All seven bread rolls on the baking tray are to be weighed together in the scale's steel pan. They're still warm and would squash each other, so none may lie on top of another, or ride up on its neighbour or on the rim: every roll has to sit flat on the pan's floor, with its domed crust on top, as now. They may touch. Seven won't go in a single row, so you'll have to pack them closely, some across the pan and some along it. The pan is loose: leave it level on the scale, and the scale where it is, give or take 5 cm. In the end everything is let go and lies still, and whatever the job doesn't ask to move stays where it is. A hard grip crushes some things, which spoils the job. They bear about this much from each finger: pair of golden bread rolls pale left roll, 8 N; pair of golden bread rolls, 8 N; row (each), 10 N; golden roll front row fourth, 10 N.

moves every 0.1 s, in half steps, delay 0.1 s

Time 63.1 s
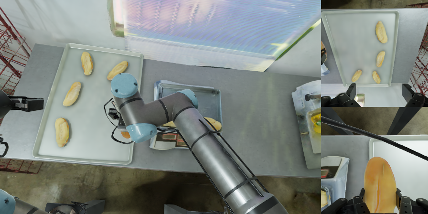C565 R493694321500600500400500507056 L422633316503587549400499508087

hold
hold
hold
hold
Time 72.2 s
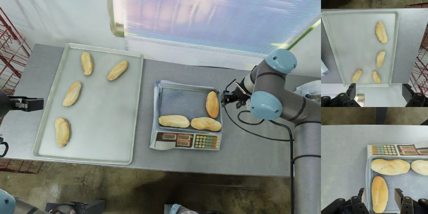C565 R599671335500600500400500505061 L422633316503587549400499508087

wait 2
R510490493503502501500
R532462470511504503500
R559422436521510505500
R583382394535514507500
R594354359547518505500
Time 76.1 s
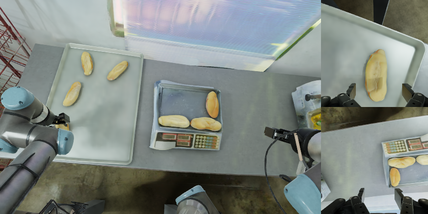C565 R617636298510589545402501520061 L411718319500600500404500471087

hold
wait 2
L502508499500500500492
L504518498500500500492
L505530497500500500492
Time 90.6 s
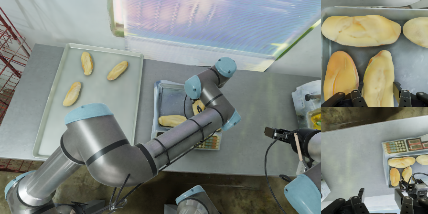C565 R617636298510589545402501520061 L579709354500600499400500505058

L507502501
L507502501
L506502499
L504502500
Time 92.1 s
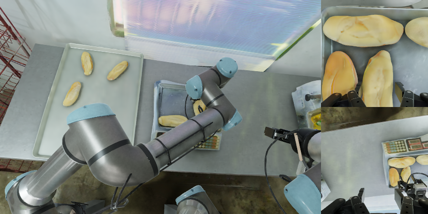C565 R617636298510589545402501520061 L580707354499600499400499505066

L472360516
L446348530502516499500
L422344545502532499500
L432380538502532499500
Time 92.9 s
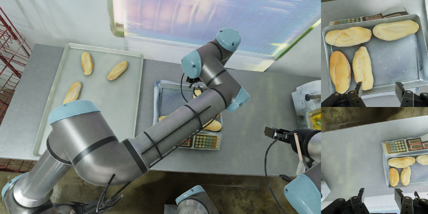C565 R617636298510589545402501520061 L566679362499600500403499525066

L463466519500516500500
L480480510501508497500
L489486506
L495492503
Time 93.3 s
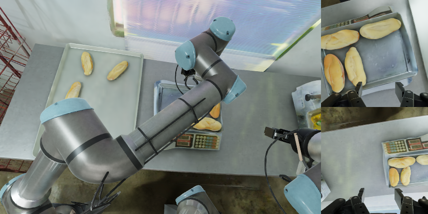C565 R617636298510589545402501520061 L561675364500600500405500532066

hold
hold
L504502498
L504504498
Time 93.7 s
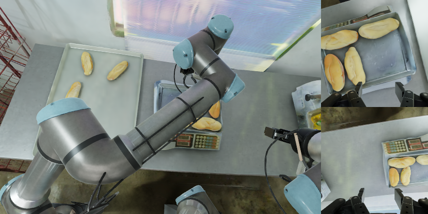C565 R617636298510589545402501520061 L561674364501600500405500533066

L504502498
L504502498
hold
hold
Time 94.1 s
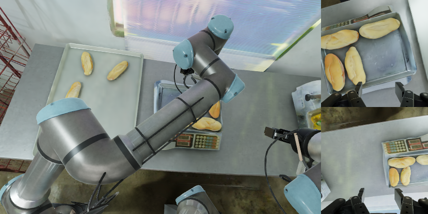C565 R617636298510589545402501520061 L561674364501600500405501532066

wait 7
L489508513500502500500
L458526544500504500500
L412554591500510500500
L351590638501514502500
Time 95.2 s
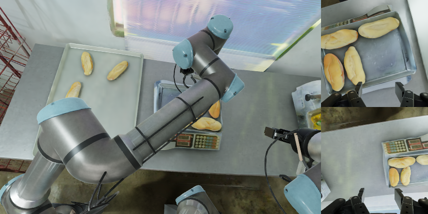C565 R617636298510589545402501520061 L559676367500600500406500533066

L290622678501520502500
L319602647500516500500
L278620659500520500500
L331590614498514501500
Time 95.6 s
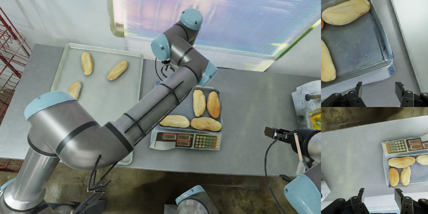C565 R617636298510589545402501520061 L537688386500600500408500540066

L285608624498518501500
L335584590498514501500
L287602601500518500500
L254616600500520500500
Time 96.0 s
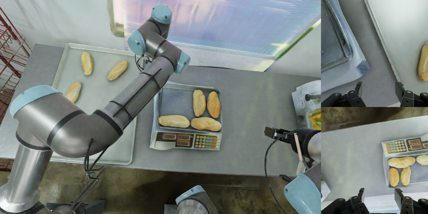C565 R617636298510589545402501520061 L514700400500600500411500546066

L297594578500516500500
L283598572500516500500
L301588555500514500500
L332574541500512500500
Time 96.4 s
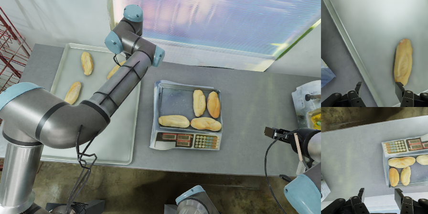C565 R617636298510589545402501520061 L488712410500600500415500553066

L380554528500508500500
L425534516
L461518507
L481510503
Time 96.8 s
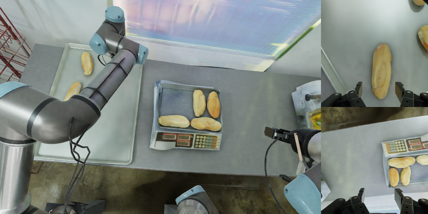C565 R617636298510589545402501520061 L474717413500600500417500556066

L491506500
L496504500
hold
hold
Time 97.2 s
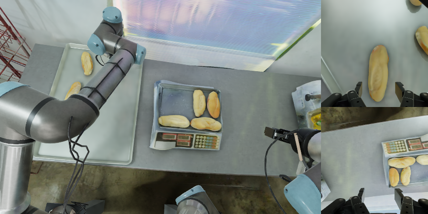C565 R617636298510589545402501520061 L473718413500600500417500556066

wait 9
L495508498500504500506
L490518494500508500506
L487528493500510500506
L486538491500510500506
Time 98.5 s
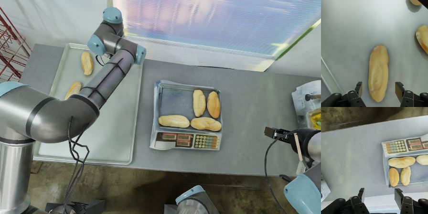C565 R617636298510589545402501520061 L473720413500600500418500557071

L487532493500508500500
L490534494
L491534496
L494534497
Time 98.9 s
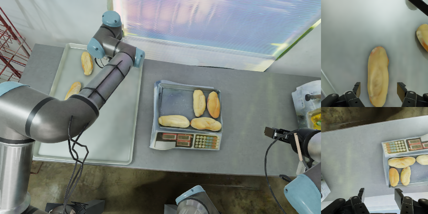C565 R617636298510589545402501520061 L472723412500600500420500560072

L495534498
L495532498
L497530499
L497528499
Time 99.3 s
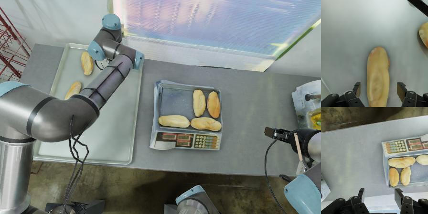C565 R617636298510589545402501520061 L471727412500600500420500560072

L497526499
L497524499
L497522499
L497520499
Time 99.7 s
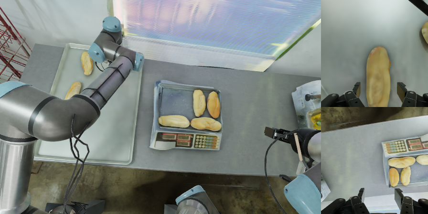C565 R617636298510589545402501520061 L471730412500600500420500560072

L497518499
L497516499
L497514499
L496514497
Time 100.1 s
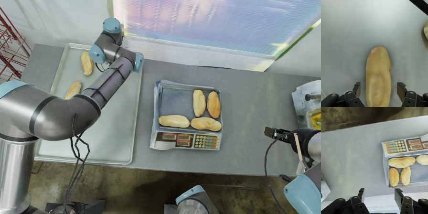C565 R617636298510589545402501520061 L471731412500600500420500560072

L496514497
L496512497
L497512499
L497512499
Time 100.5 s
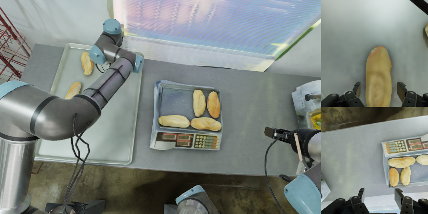C565 R617636298510589545402501520061 L471732412500600500420500560072

L497512499
L497512499
L497512499
L497512499
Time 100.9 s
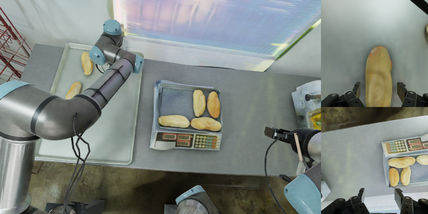C565 R617636298510589545402501520061 L471733412500600500420500560072

L497512499
L497510499
L497508499
L497506499
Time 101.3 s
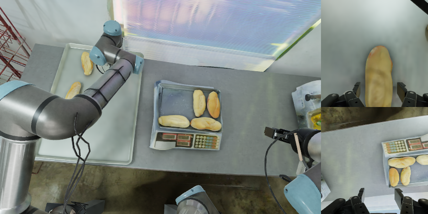C565 R617636298510589545402501520061 L471734412500600500420500560072

L497506499
L497504499
L497502499
hold
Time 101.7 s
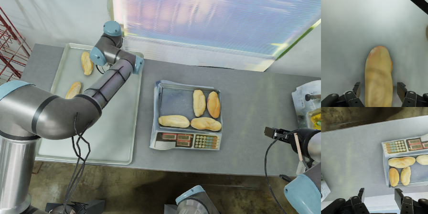C565 R617636298510589545402501520061 L471735412500600500420500560072

hold
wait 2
L500500500500502500478
L500500500500502500478
L500500500500502500478
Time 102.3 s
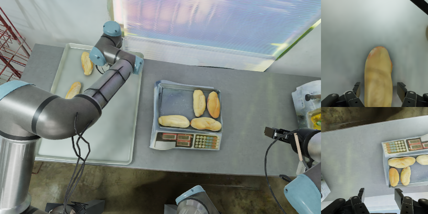C565 R617636298510589545402501520061 L471735412500600500420500560072

hold
L500500500500500500491
hold
hold
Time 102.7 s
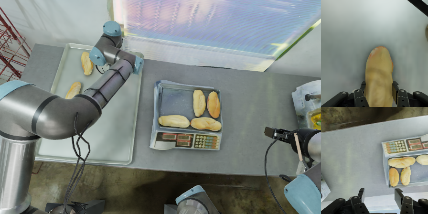C565 R617636298510589545402501520061 L471735412500600500420500560050

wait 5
L500490500
L500480500
L500452500
L501424502
L515384494
L528356485
L553346468502484499500
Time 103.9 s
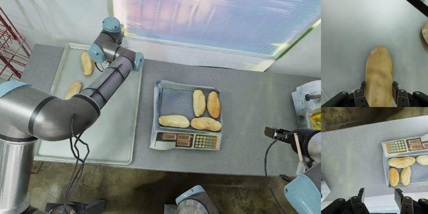C565 R617636298510589545402501520061 L471726411500600499420500560050

L575342454502468499500
L565378460502470499500
L582390449502460499500
L593398441500454500500
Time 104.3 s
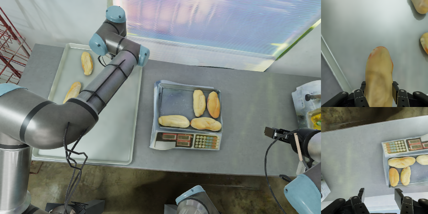C565 R617636298510589545402501520061 L479710407500600500414500551050

L610396430500446500500
L622392423500440500500
L597414439502452499500
L570440457502466499500
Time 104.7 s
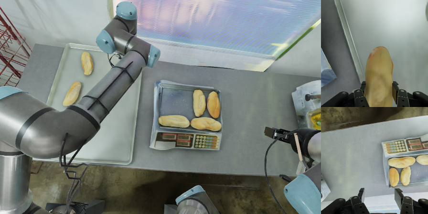C565 R617636298510589545402501520061 L492698399499600499405500531050

L541462474502482499500
L520478487500492500500
L510488493
L505492497
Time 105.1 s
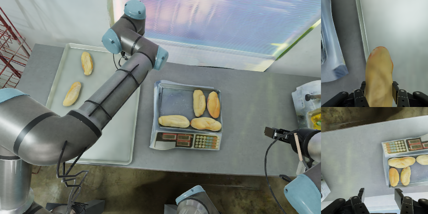C565 R617636298510589545402501520061 L496694396499600500403500523050

L504492500
L503494501
hold
hold
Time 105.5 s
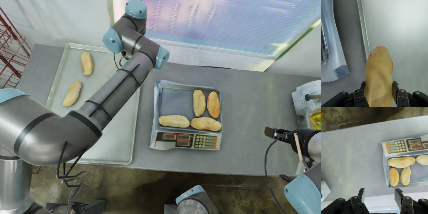C565 R617636298510589545402501520061 L497693395500600500403500523050

hold
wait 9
L516502492500498500500
L559504474500494500500
L623504446500490500500
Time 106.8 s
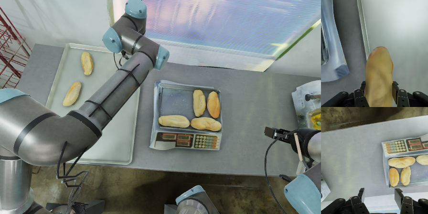C565 R617636298510589545402501520061 L498693395500600500403500523050

L692502410500484500500
L749502372500480500500
L708502388500484500500
L726502363500482500500
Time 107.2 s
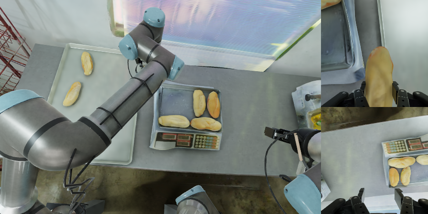C565 R617636298510589545402501520061 L521694384500600500401500516050

L731504345500482500500
L682504372500484500500
L683504358500484500500
L664504364500486500500
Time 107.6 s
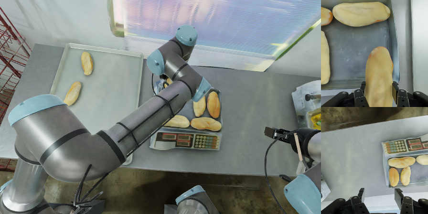C565 R617636298510589545402501520061 L545694368500600500400500509050

L635504383500488500500
L596502415500492500500
L559502445
L532502470
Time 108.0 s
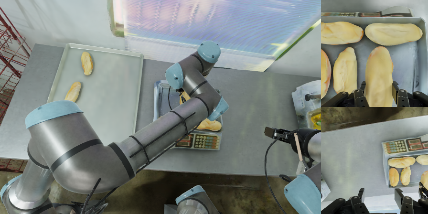C565 R617636298510589545402501520061 L560694356500600500400500504050

L517502485
L507502492
L504502495
hold
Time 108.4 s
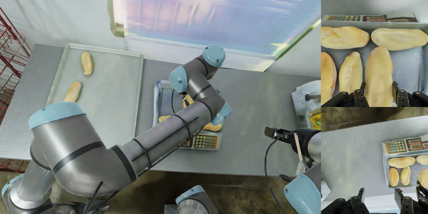C565 R617636298510589545402501520061 L562694354500600500400500504050

hold
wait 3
L499508503
L501514502
L501522502
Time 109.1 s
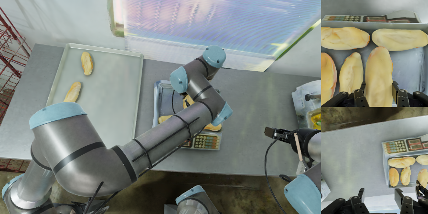C565 R617636298510589545402501520061 L562695353500600500400500504050

L501528502
L501534502
L500536500
L498536501
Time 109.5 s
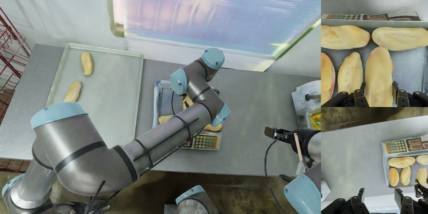C565 R617636298510589545402501520061 L562698354500600500400500504050

L498534501
L498532501
L498530501
L498526501
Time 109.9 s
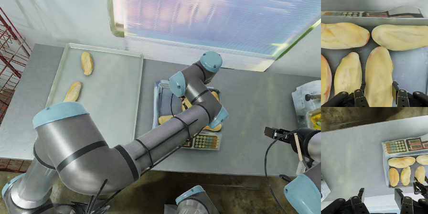C565 R617636298510589545402501520061 L562702354500600500400500504050

L500524500
L500522500
L500520500
L500518500
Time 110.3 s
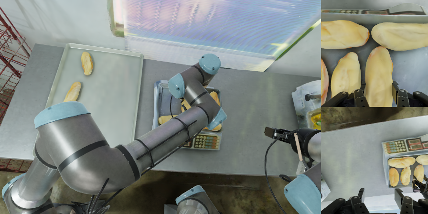C565 R617636298510589545402501520061 L562705354500600500400500504050

L498516501
L498514501
L501512502
L501510502
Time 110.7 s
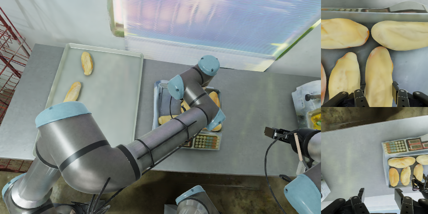C565 R617636298510589545402501520061 L562707354500600500400500504050

L503510501
L503506501
L503506501
L504504500
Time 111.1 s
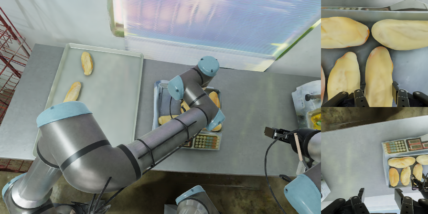C565 R617636298510589545402501520061 L563708354500600500400500504050

L506502499
L507502501
L507500501
L507500501
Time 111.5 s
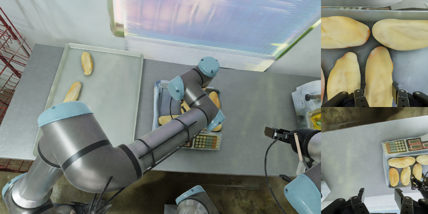C565 R617636298510589545402501520061 L563709354500600500400500504050

L509500500
L509500500
L509500500
L507500501
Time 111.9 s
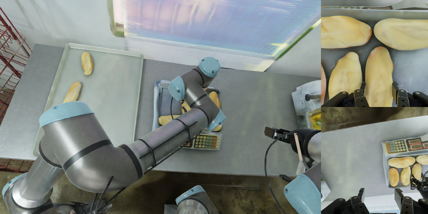C565 R617636298510589545402501520061 L564709354500600500400500504050

L504500500
hold
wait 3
L501498502500500500508
L500498500500500500508
